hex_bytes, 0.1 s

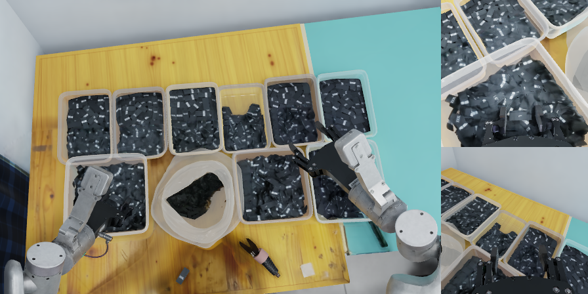R 166 837 269, -54 39 75, 77 -12 62, 58. L -221 977 181, 26 75 61, 92 1 -40, 42. Camera 1020, 0 96 29, 100 0 0

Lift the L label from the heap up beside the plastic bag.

80080080080080080032C80F8017FC80481681366F
